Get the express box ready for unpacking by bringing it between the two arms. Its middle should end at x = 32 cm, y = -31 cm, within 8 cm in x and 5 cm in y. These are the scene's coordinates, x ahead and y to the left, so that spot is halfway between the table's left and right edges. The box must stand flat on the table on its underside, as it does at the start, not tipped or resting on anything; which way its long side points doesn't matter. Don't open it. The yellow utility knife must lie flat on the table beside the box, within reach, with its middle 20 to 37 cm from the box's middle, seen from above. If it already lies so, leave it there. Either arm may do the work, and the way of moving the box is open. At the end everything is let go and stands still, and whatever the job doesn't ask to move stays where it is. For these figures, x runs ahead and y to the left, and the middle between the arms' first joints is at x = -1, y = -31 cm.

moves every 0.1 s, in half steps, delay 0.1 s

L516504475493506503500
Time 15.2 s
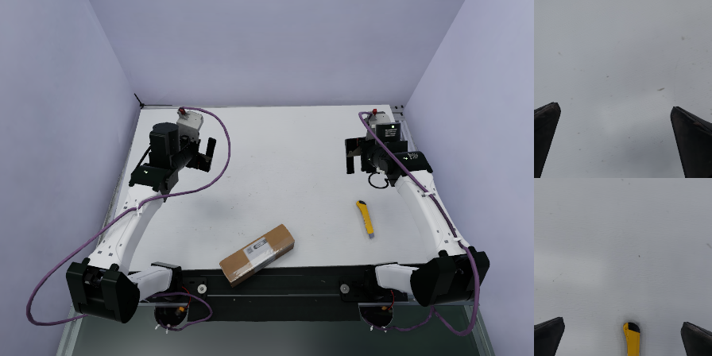C558 R573684382500571571599491509095 L442676391518545588595516472095

L532508449487512506500
L530506448487512506500
L531502435486512508500
L527498430485510509500
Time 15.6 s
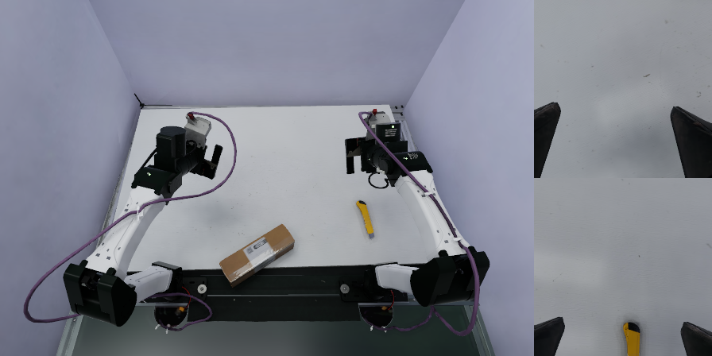C558 R573684382500571571599491509095 L448679384524551582592516464095

L530500425484512511500
L536500419483514513500
L534496420484512511500
L532494419484512511500
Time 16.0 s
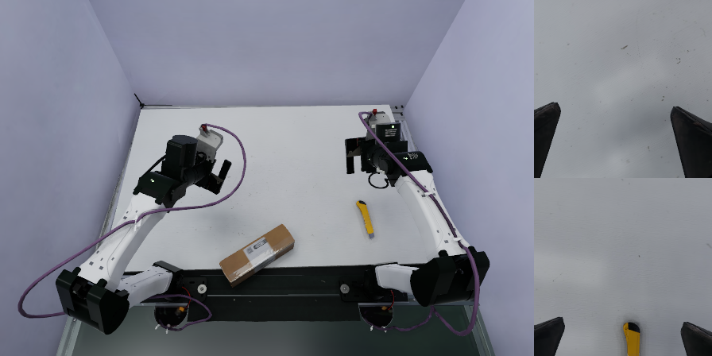C558 R573684382500571571599491509095 L456683373528562573586517452095

L532494419482510510500
L530498417482510510500
L529500419482508510500
L529504419482508510500
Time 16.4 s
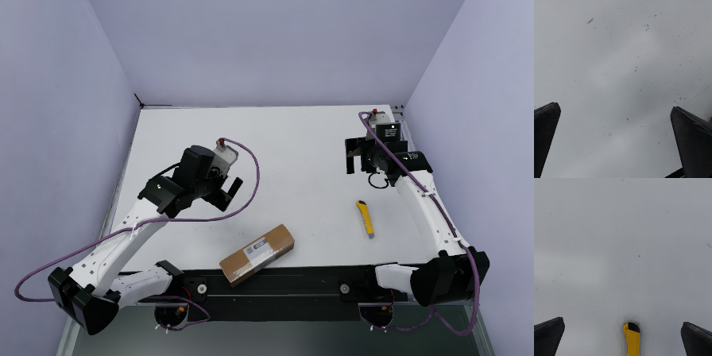C558 R573684382500571571599491509095 L464686360532571563579517441095

L528504421482508510500
L529504424480506509500
L530508425480506509500
L531514427479506511500
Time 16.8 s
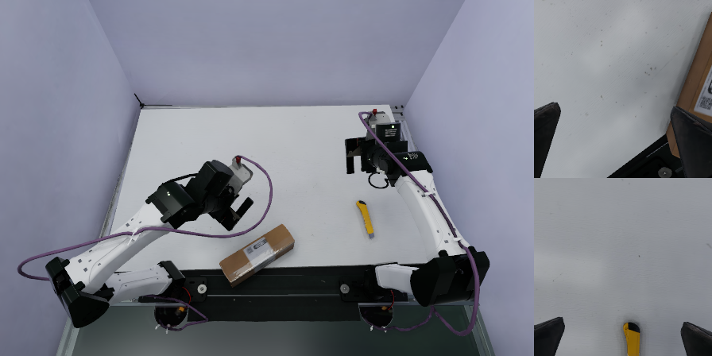C558 R573684382500571571599491509095 L470689347533579551572514432095

L531516427479506511500
L533518428481506512500
L534518430481506512500
L535518432482508510500
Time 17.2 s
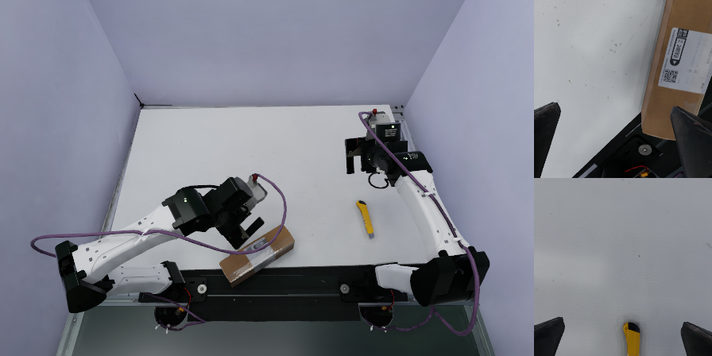C558 R573684382500571571599491509095 L477695334532587538564511423095

L534520438482506510500
L531518446483506508500
L531516454483504504500
L527512460486504503500
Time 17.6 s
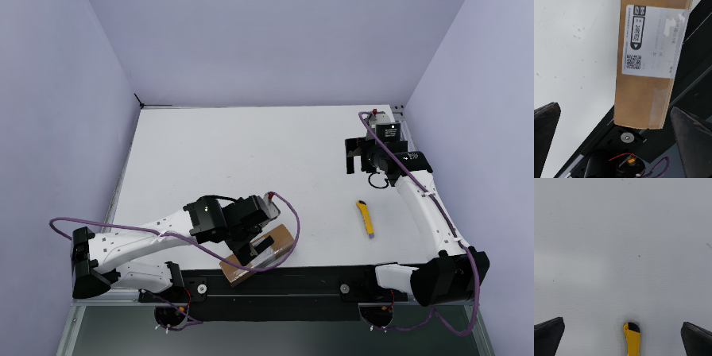C558 R573684382500571571599491509095 L482701325528592528558508419095

L521502473490500501500
L519504481491500499500
L517504487493500500500
L518504490494502499500
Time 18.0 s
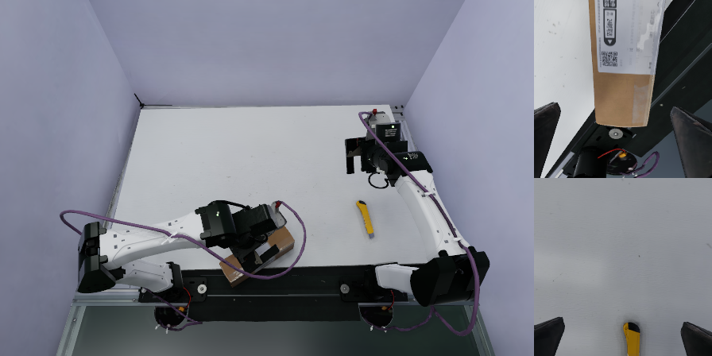C558 R573684382500571571599491509095 L484703321526594523556505417095

L520506491494502499500
L520506491494502499500
L518508490494502499500
L518510490494504499500
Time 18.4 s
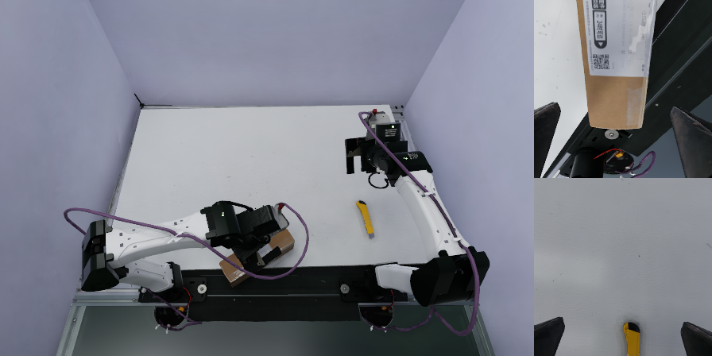C558 R573684382500571571599491509095 L486705320526595520555503416095

L514508492
L510506495
L507504497
L502504497
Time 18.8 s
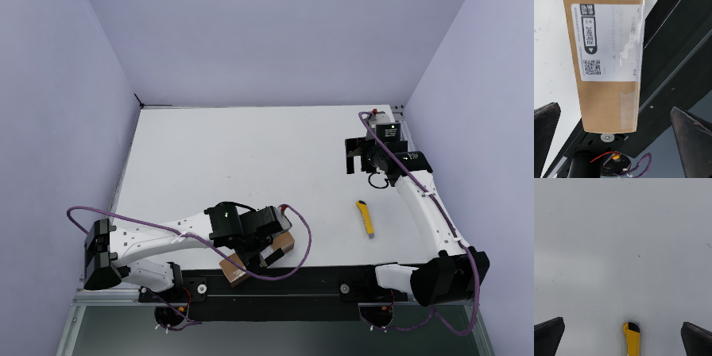C558 R573684382500571571599491509095 L487706319527594519554501416095

L501504498
L501504498
L501504498
L501504498
L501504498
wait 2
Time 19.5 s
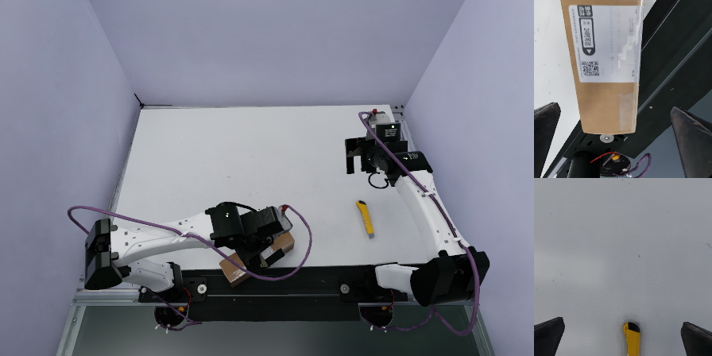C558 R573684382500571571599491509095 L488706319527595518553501415095

hold
hold
L485512505
L475522510
L476532511
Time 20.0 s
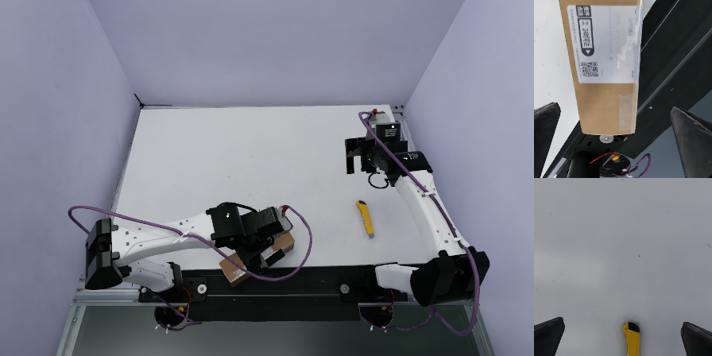C558 R573684382500571571599491509095 L487709319525595517553501415095

L488528516
L506528520504502493500
L517536522504502493500
L521546523503502495500
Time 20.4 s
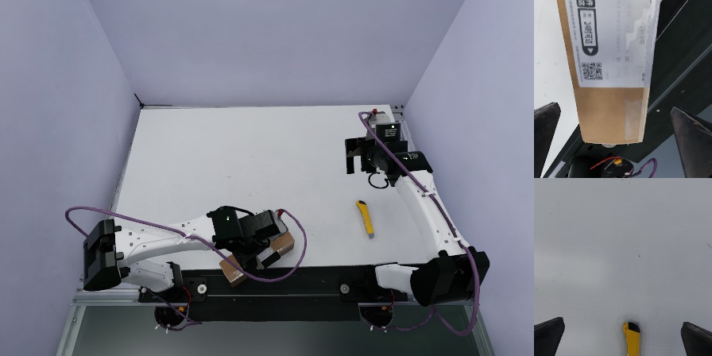C558 R573684382500571571599491509095 L485714319525595517554501416095

L523552524
L521550523
L520540522503502495500
L518528521504502493500
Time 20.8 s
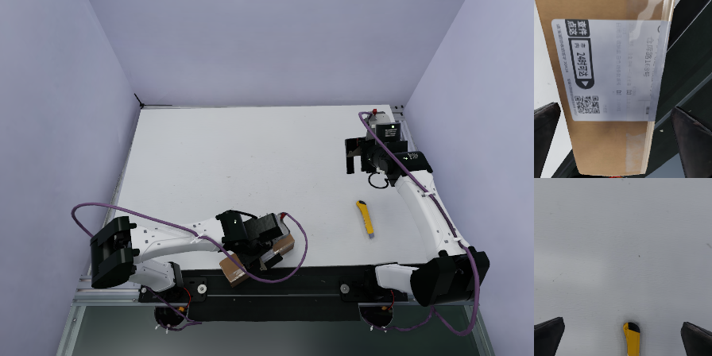C558 R573684382500571571599491509095 L487723321524596516554501416095

L516522519504502493500
L513520517
L509518515
L508518514
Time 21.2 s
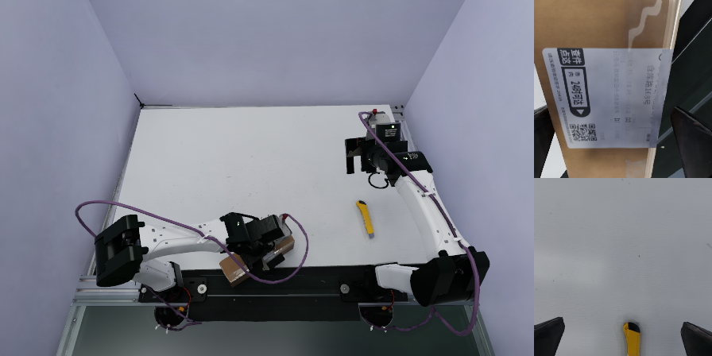C558 R573684382500571571599491509095 L489726322526595517553501415095

L507516516
L505516515
L503512514
L500506512
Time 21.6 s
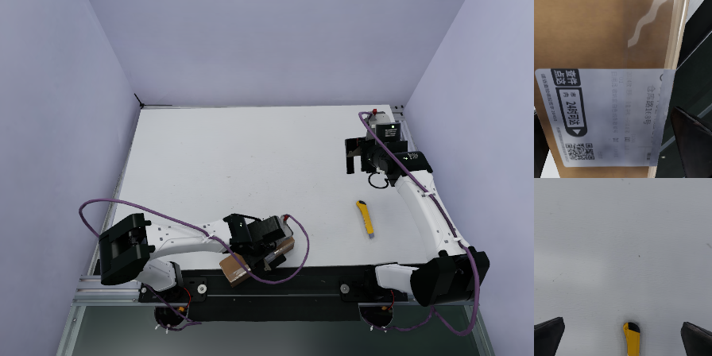C558 R573684382500571571599491509095 L490729322526595517553500416095

L498502511
L498500511
L496500510
L495500511
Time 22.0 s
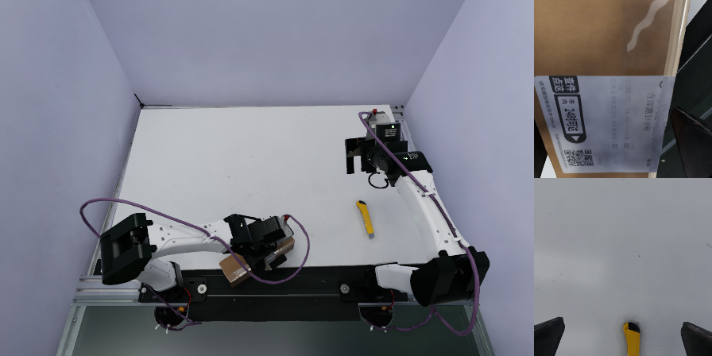C558 R573684382500571571599491509095 L490729323527595518553500415095

L495500511
L496500510
L495500508
L495500508
L495500508
L495500508
L495500508
L495500508
L497500505
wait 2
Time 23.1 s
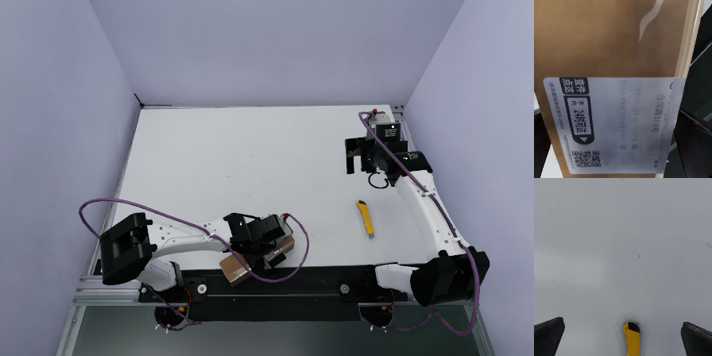C558 R573684382500571571599491509095 L490729324527595518553501415095

hold
L500500500500500500460
L500500500500500500460
L499500502500500500460
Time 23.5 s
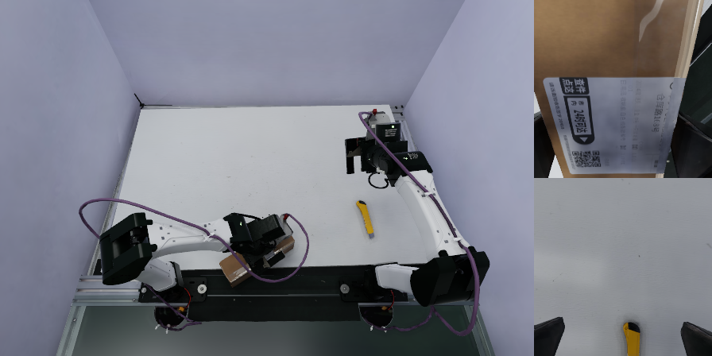C558 R573684382500571571599491509095 L490729324527595518553501415071

L502500501500500500460
L500500500500500500460
L500500500500500500460
hold
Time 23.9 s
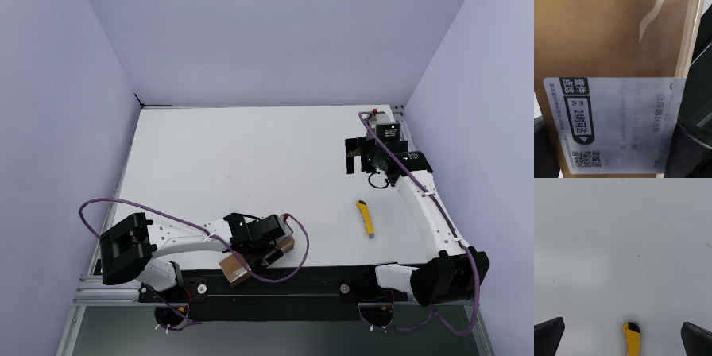C558 R573684382500571571599491509095 L490729324527595518553501415071

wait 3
L501478503
L502458504
L509436527
L516416550
L531422576
L532444586
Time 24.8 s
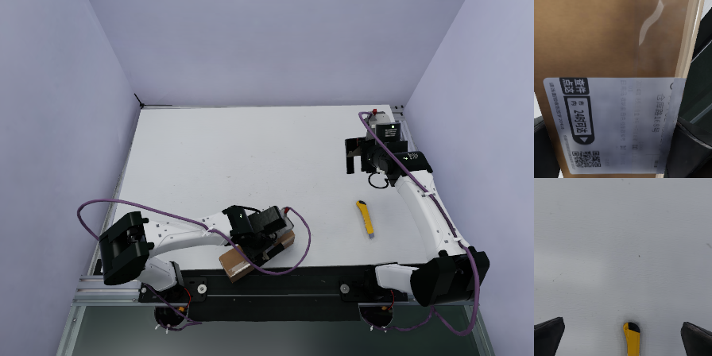C558 R573684382500571571599491509095 L492721330527594519555501416071

L527470585
L517480556498506503490
L523478557500506500490
L529476563502506497490
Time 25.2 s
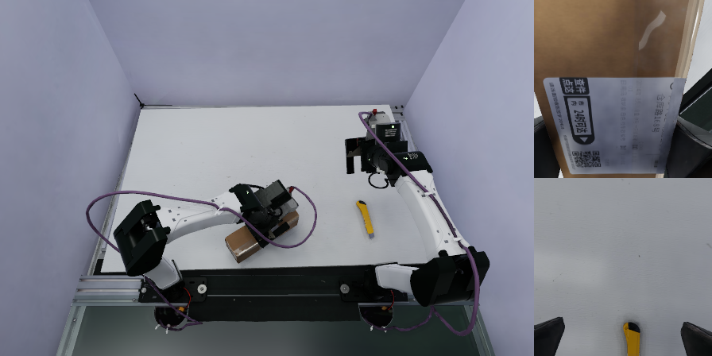C558 R573684382500571571599491509095 L494720341524595518555502417071

L538474583500504496490
L531478571503504495490
L532480569503504495490
L530480568502506497490
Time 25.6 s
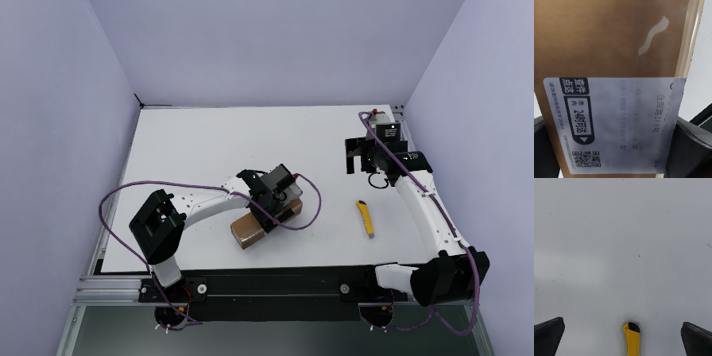C558 R573684382500571571599491509095 L497720352524596518555502417071

L540480584501506494490
L534480571501504494490
L527490566500504496490
L526496561
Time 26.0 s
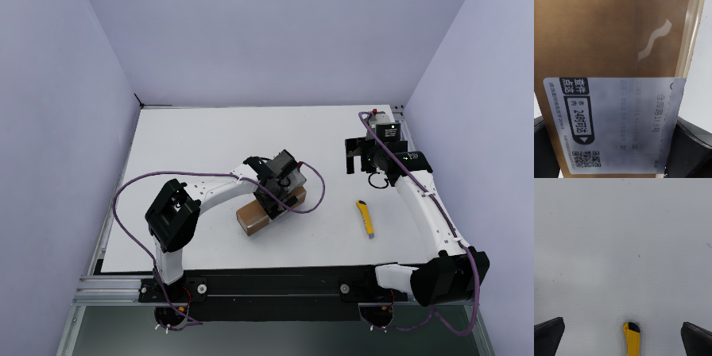C558 R573684382500571571599491509095 L501721363524595518555501416071

L533498565500504496490
L526496554503502495490
L518502535
L517502522503504495490
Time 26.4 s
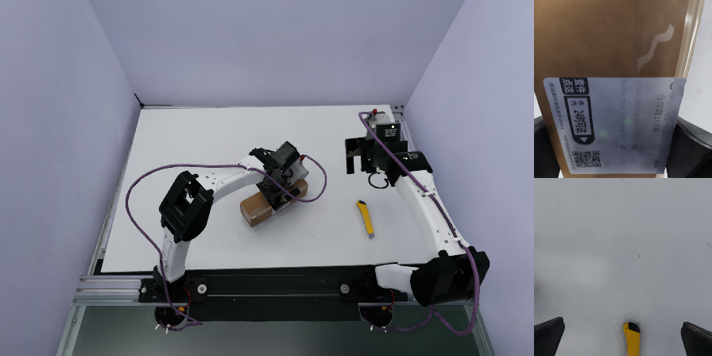C558 R573684382500571571599491509095 L503725371523596516555501416071

L521506523504502493490
L522510525504502493490
L520506524505500492490
L520502522505500492490
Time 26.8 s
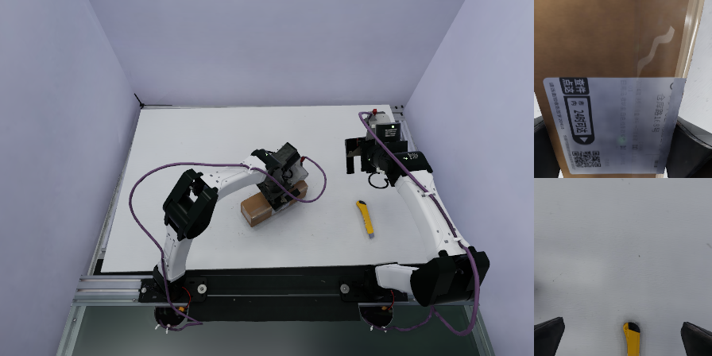C558 R573684382500571571599491509095 L503728372523596516554501416071

L518502516503500492490
L514508511501502494490
L512512507
L510512506
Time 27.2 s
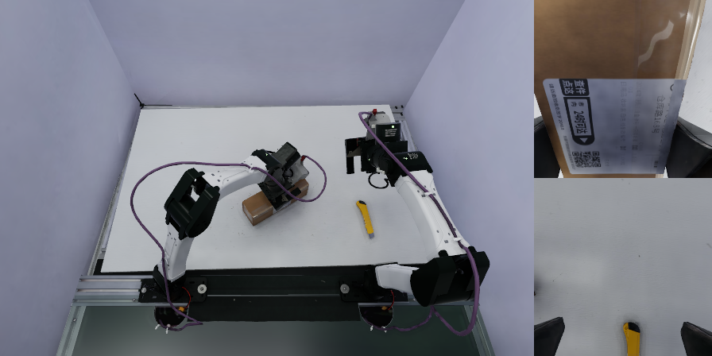C558 R573684382500571571599491509095 L505729374525595517554501416071

L508510503
L506508501
L506508501
L506508501
L506508501
L506508501
L506508501
L506508501
L506506501499500497525
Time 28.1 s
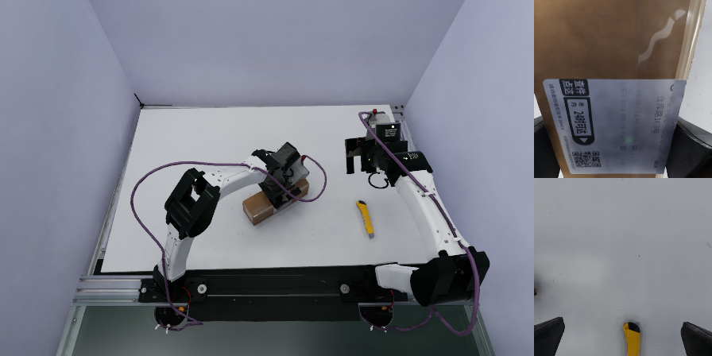C558 R573684382500571571599491509095 L505729374525595517554501416071

L506504501499500497525
L499486497499500497523
L489466491
L474432481
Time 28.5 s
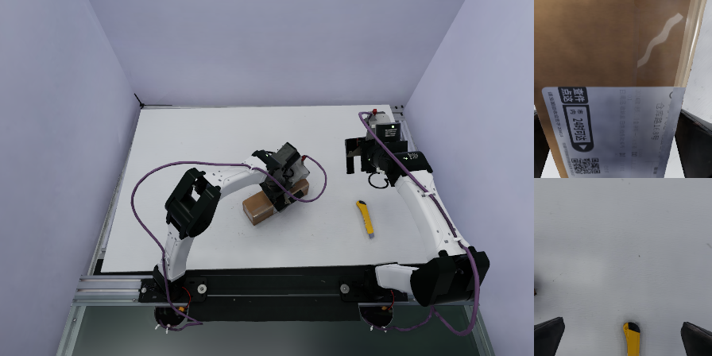C558 R573684382500571571599491509095 L506730374527595518553501415094

L460402473
L443364462
L435338457
L449368464
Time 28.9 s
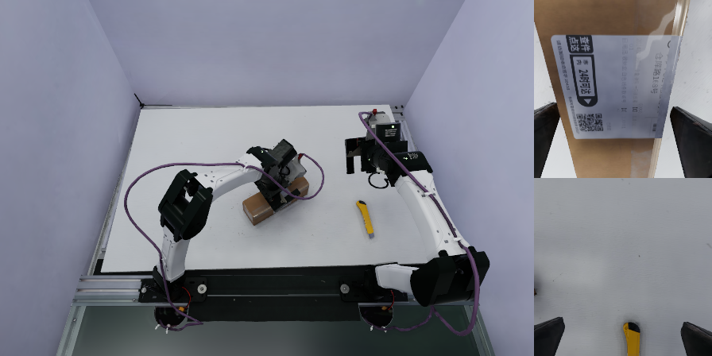C558 R573684382500571571599491509095 L500719371526595517554500416094

L446384462
L444398458
L452422463
L468434473
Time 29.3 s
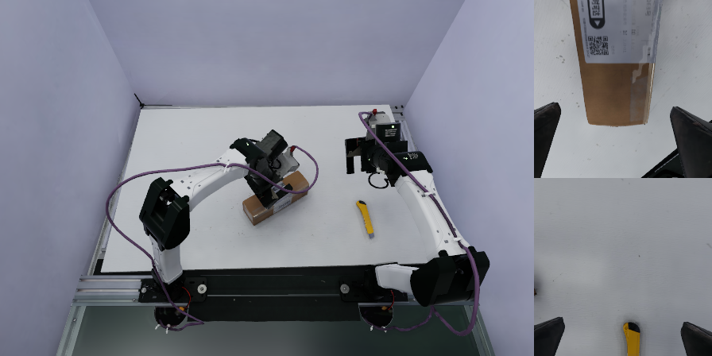C558 R573684382500571571599491509095 L493708367525595517554500416094

L484450483
L492460490
L495462492
L497462493
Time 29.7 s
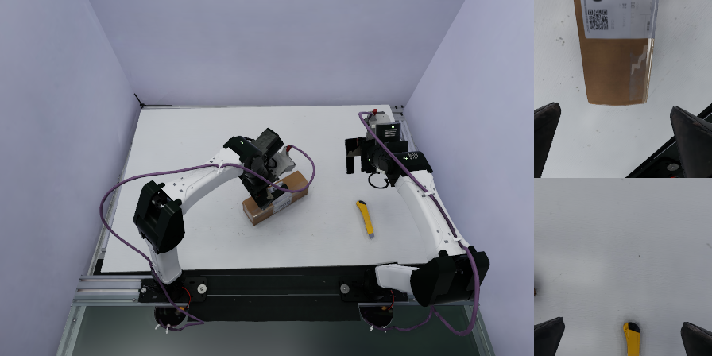C558 R573684382500571571599491509095 L491706366525596516554500416094

L496462495
L498462496505500496500
L498462496505500496500
L499462494505500496500
L498462496505500496500
L498462496505500496500
L498462496505500496500
L498462496505500496500
L498462496505500496500
L498464496505500496500
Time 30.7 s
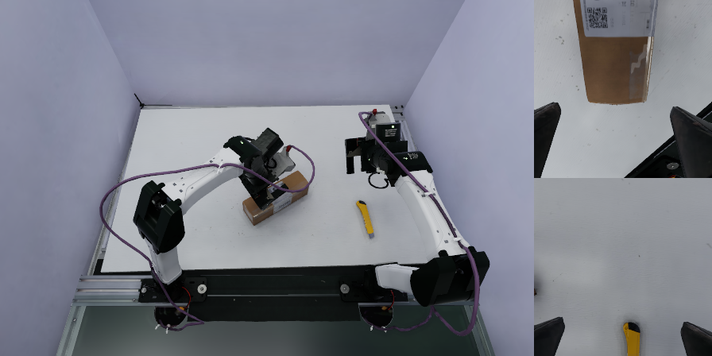C558 R573684382500571571599491509095 L491705366525596516554500416094

L498470496
L498484496
L498496496
hold
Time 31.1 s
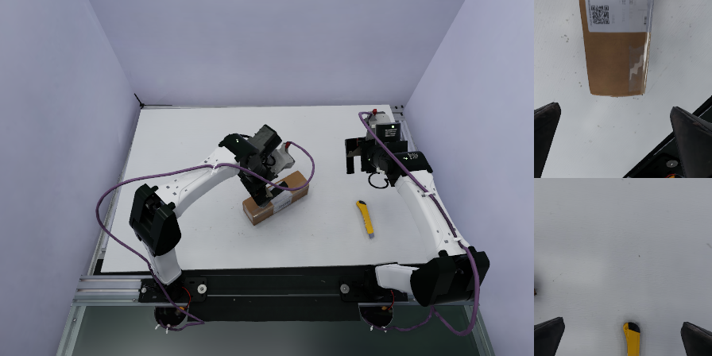C558 R573684382500571571599491509095 L491701365527595518554501416094

hold
hold
hold
hold
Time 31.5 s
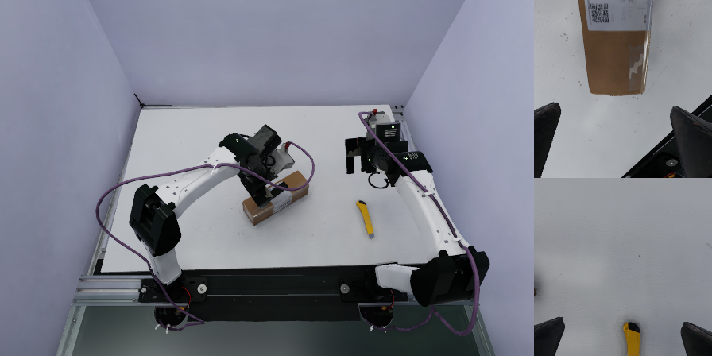C558 R573684382500571571599491509095 L491701365527595518554501416094

hold
hold
hold
hold
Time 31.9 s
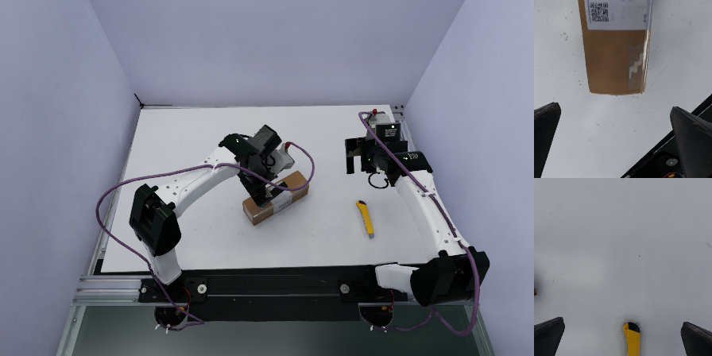C558 R573684382500571571599491509095 L491701365527595518554501416094

hold
hold
hold
hold
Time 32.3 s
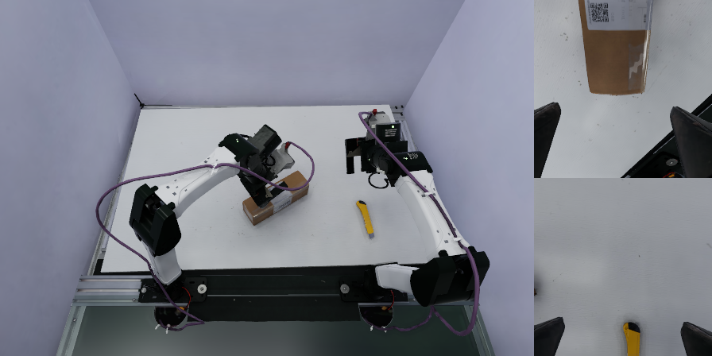C558 R573684382500571571599491509095 L491701365527595518554501416094

done
